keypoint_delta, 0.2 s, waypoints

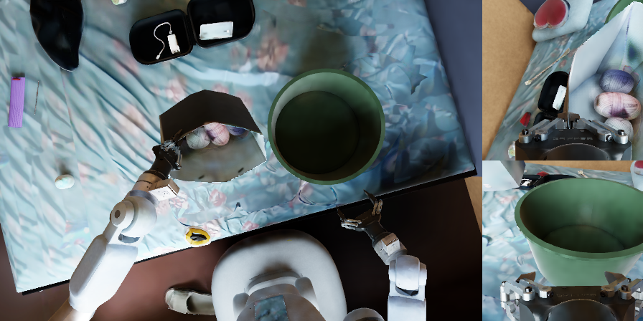R 303 1284 -77, -40 61 68, 86 0 51, 103. L -218 1063 120, 24 62 75, 46 61 -65, 4. Camera 1488, -5 100 4, 100 5 0

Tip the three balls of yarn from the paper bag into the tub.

L559479516499481517504484509
